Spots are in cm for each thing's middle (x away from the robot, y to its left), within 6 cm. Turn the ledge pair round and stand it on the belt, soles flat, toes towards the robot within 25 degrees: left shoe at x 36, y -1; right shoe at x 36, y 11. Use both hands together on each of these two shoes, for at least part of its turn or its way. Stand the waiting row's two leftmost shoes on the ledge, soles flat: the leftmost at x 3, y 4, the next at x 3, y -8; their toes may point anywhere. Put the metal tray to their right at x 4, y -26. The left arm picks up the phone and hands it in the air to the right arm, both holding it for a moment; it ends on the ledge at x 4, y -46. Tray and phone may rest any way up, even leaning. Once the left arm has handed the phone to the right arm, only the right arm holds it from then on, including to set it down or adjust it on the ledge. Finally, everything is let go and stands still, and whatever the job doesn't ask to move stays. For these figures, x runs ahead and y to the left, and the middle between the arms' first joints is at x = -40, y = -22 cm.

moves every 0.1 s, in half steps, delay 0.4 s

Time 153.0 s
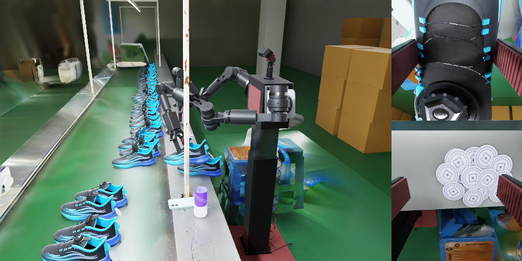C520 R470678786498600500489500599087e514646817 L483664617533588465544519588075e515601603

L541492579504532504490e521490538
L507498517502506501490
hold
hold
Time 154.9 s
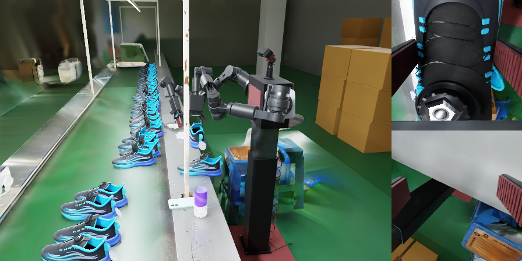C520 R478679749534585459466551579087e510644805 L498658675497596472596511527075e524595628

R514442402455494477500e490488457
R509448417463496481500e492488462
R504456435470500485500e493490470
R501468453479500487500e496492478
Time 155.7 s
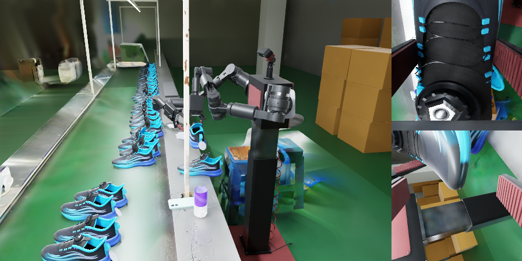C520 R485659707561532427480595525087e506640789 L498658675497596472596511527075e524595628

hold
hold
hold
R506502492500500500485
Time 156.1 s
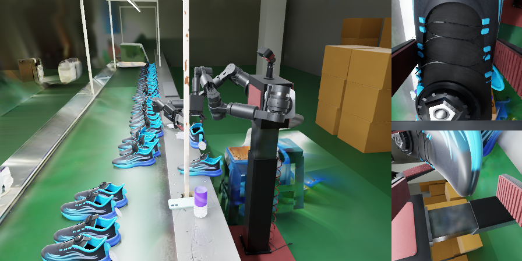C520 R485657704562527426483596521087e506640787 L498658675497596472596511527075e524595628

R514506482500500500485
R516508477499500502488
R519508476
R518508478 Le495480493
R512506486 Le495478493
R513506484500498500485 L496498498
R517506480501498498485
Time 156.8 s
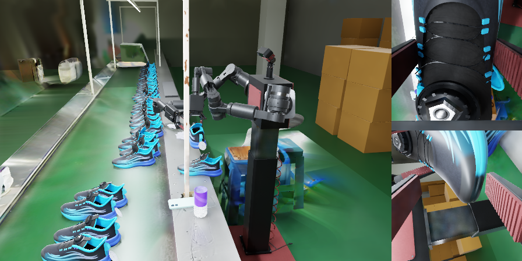C520 R488658701562528426482596521069e508642786 L498658675497596472596511527075e524595628

R519506480500500500487
R513500488498500499460 L497502510
R507496495498498499460 L494502512503496504490e499484497
R504494496498498499460 L494502512504494504490e499484497
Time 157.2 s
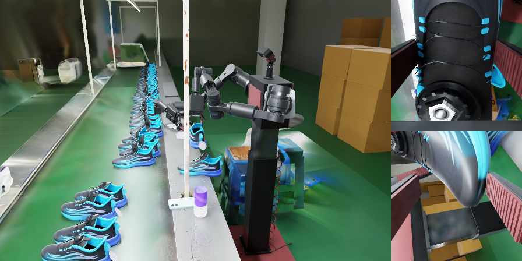C520 R490660698561528426482596522064e510644784 L499658673498596470596510525075e524593627

R500500500500500500500 L500500500500500500490
R500500500500500500513 L500500500
R497498505498500499514 L502500501
R496498507498498499512 L505498498
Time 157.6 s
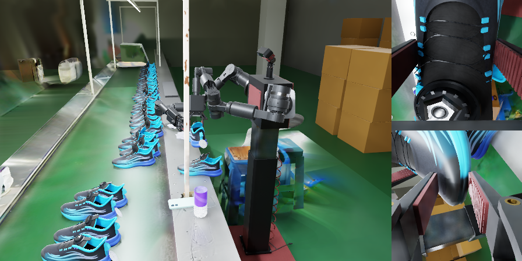C520 R490665698560531426483595526027e511645785 L500657671498595469597509523074e523592627

R497500505 L504500500
hold
hold
hold
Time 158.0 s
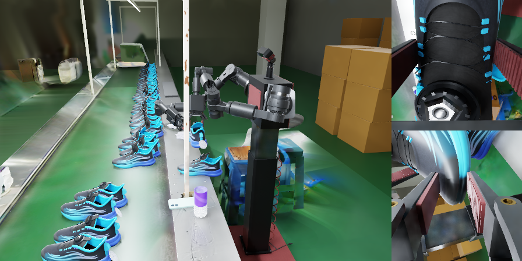C520 R489664698561529426483596524032e510645784 L500657671498595470597510524074e523592626

R500500500500500500538
R500500500500500500538
R500500500500500500529
R500500500500500500510
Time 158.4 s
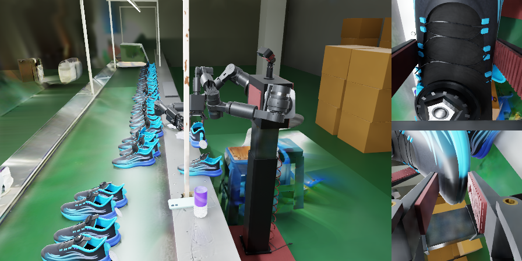C520 R489663698561529426483596524032e510644784 L500657671498595470597510524074e522592626

hold
hold
hold
R506498496498502499500
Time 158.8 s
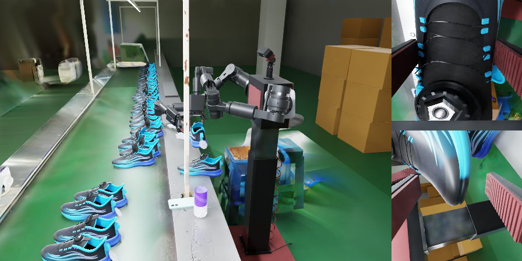C520 R489663698561529427483596524069e510645784 L500657672498596471597510524074e522592625

R511496492
R512496490496502500500
R510498489494502499500
R509498491
R508496493496502498500
R508496493
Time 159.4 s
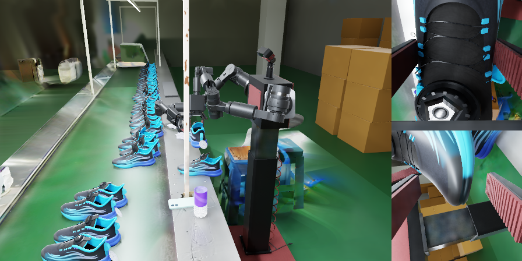C520 R491663697561528426483596523069e512646784 L500657672498596471597510524074e522592625

R507498495
R507500495498500499493
R505502494498500499493
R504502496500500500494
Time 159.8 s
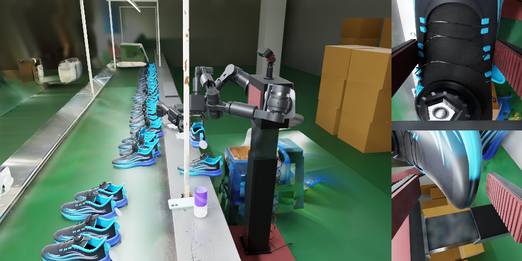C520 R492662695560526424484597520069e513648784 L500657672498596471597510524074e522592625

R503500495
R503500495
R503502495
R504502497
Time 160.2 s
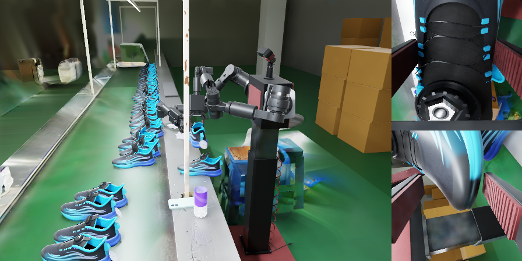C520 R494663695560525424485597520063e515650783 L500657671498595470597509524074e522592625

R504500497
R503500495
R503500495
R504502496
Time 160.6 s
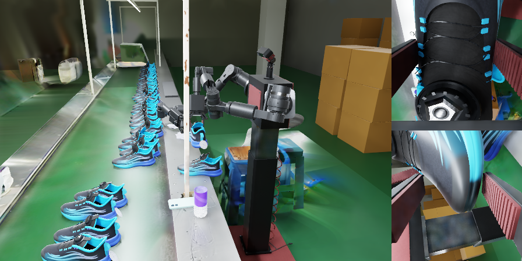C520 R494663694560525424484597520062e515650783 L500657672498595470597509524074e522592625

R504502497
R504500497
R503500495
R502500496
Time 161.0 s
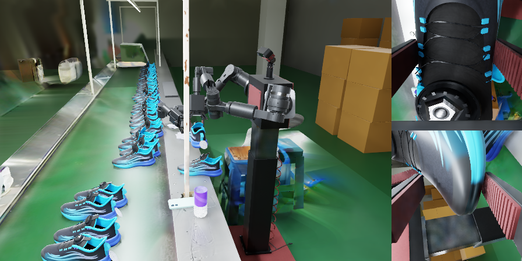C520 R495663693560525424484597520062e516650783 L500657672498595470597509524074e522592625

R501500498500500500460
R500500500500500500460
R500500500500500500460
R503498499498500499460
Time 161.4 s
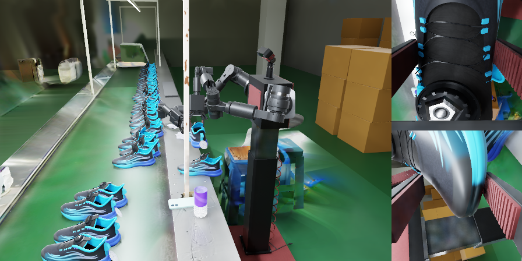C520 R495663692560525424484597520062e516651782 L500657672498595470597509524074e522592625

R503498499498500499460
R501498498500500500460
hold
hold
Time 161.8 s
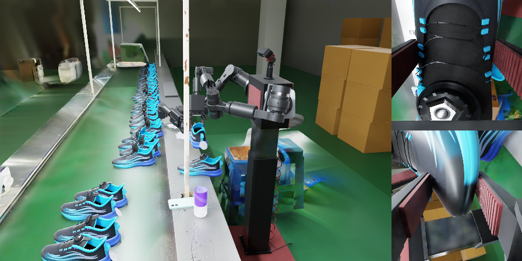C520 R495664692560526424485597521047e517651783 L500657671498595469597509523074e522591625

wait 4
R498488499500514500490 L483490498502514501490
R495476497500530500490 L469480495502530501490
R496472496497536501490 L462474496501534503490
R497474496496536503490 L462474496501534503490
R497474496496536503490 L462472499502534501490
R497474496499536502490 L463474502502534501490e492468480
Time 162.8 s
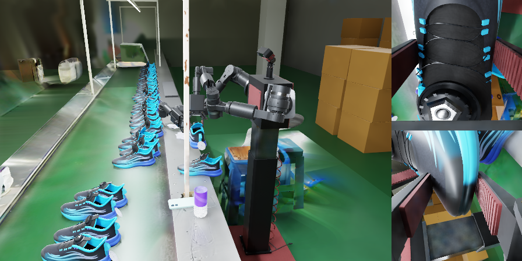C520 R495662692554526420487597523046e520654784 L498656670496595470598509516074e522591624

R496472496498536504490 L462474503502532501490e494466481
R496474496498536504490 L462472505502532501490
R498472495498536504490 L462472508502532501490
R498472495499536502490 L463472511504534502490
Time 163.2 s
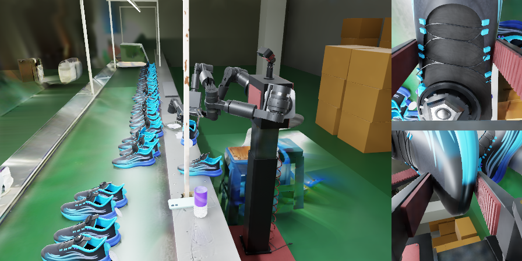C520 R493656691528525407495597525045e538666786 L490650668488595472599509486074e520586621

R499484497501520503540 L480484508504518502490
R503494499500504504540e513504509 L495494506
R503500499499500502539e502502514 L499500506
R500502500500500500520
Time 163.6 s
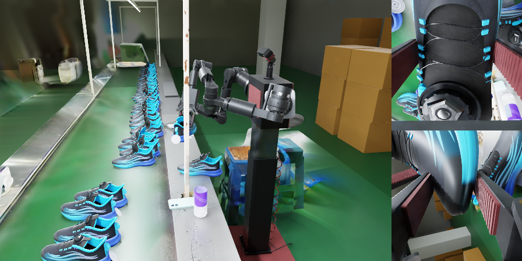C520 R491651690505525403501597525045e551671785 L483645669482595476593508463074e519582618

R502502501500500500505
hold
hold
hold
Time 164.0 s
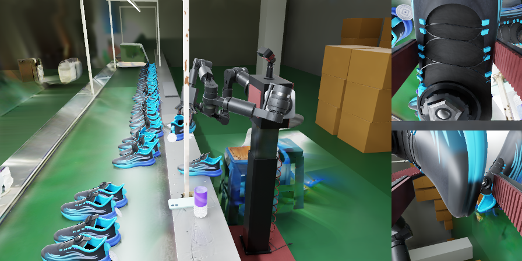C520 R491649690500525403500597525082e556673785 L481644671480596479591510459074e519581617

R501482525 L500482500
R499466551 L500466500
R497460563 L500458500
R499460564 L500456500
R498476539 L500474500
R498492513 L500492500
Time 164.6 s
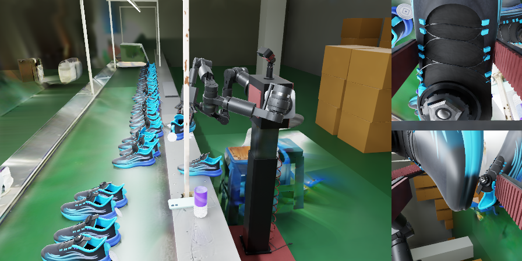C520 R492647693500524403500597524084e555673786 L481642671480596479591510460074e519580617

hold
hold
L497502501e499502502
L490506502501504498490e498506499
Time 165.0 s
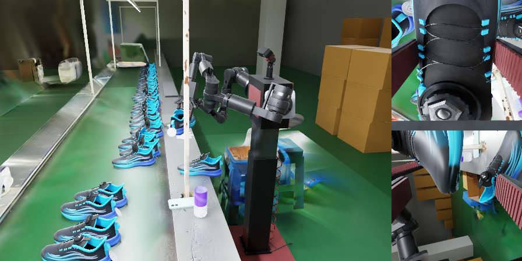C520 R492641703500525403500597525084e550672792 L481635671480596479591510460074e520576619

L480514503504510497490e493516492
L470524505506514496490e490524484
L460532504508518497490e488532480
L450538502509520496490e486540475
L441544497511522496490e485546472
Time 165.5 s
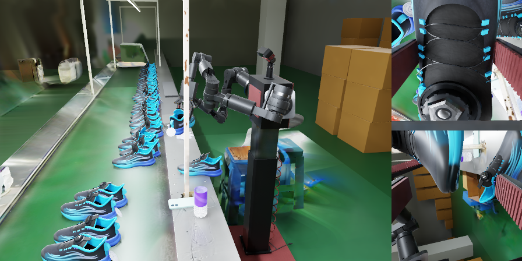C520 R492641703500525403500597525084e550672792 L479636671480596481589510456074e520577618

L437550492510524498490e485552468
L429554484509526500490e487554464
L424558477509528500490e489558463
L421562466508528502490e491562460
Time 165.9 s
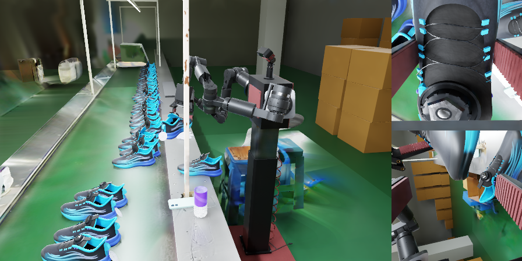C520 R492641703500525403500597525084e550672792 L469643672480597490581511443074e517585614

L419568457506526505490e495564457
L417570447504526506490e498564456
L420572437501524507490e501560458
L424572428498522508490e504560457
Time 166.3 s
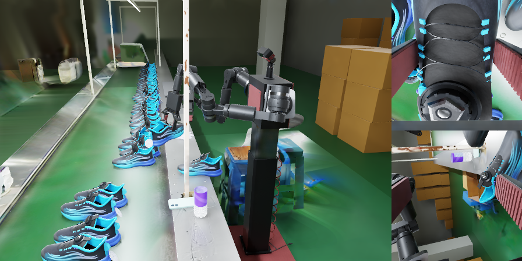C520 R492641703500525403500597525084e550672792 L456653669478598499568515428074e515594608

L428572421495522509490e508558457
L435572416494522508490e510556458
L445568414494520508490e512552459
L453562416492516507490e513548462
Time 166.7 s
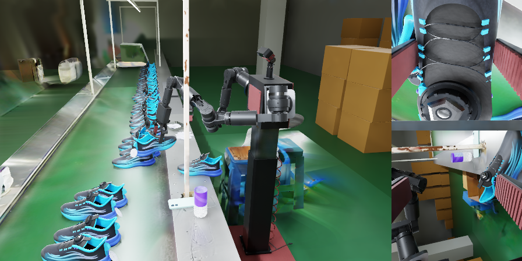C520 R492641703500525403500597525084e550672792 L439667658474596506551519416074e515607599

L460558419492516507490e512540468
L468550430492514507490e513534471
L476540441493510505490e509526478
L484530456495506502490e507518486
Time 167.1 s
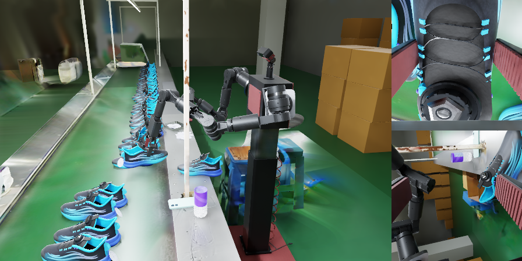C520 R492641703500525403500597525084e550672792 L426681642469595506534517408074e517617591

L491516473497504501490e504508493
L496506489e502504496
hold
hold
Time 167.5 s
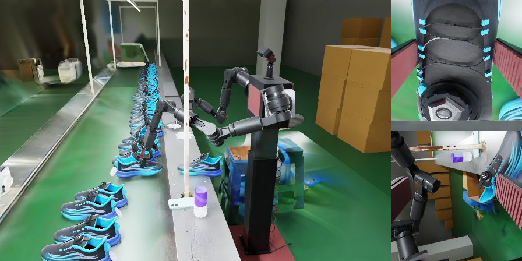C520 R492641703500525403500597525084e550672792 L421690628465594504525513404074e519624586

hold
hold
L498512499
L497524501
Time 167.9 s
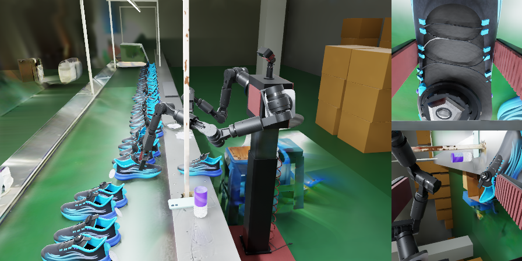C520 R492641703500525403500597525084e550672792 L420692626465594503524512404074e520625585

L500530500
L501530498498498499490
L500524500
L500516500
L500508500500500500514
L499502502502500501513
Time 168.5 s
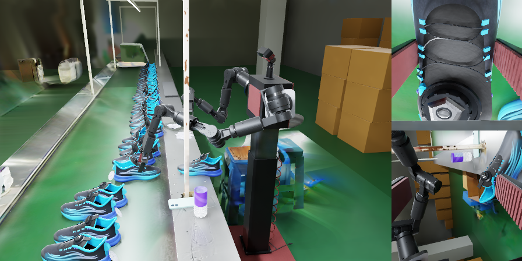C520 R492641703500525403500597525084e550672792 L419696625465594503524512404074e520626585

L499500502500500500513
L503502499500500500507
hold
hold
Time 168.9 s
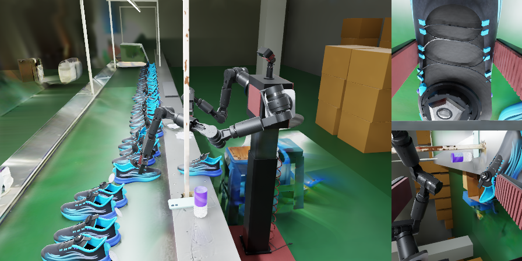C520 R492641703500525403500597525084e550672792 L419698626465593503524512404076e520627585

hold
L510472498
L521444497
L526428497
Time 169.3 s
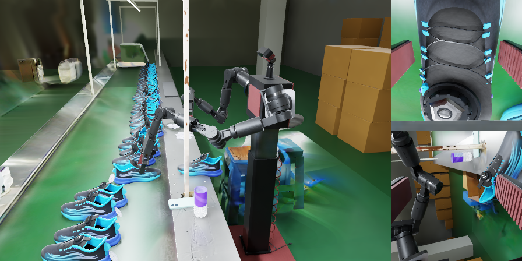C520 R492641703500525403500597525084e550672792 L419698626464593504523513404085e521628585

L528422498
L529418497
L529418497
L516450499516460499500
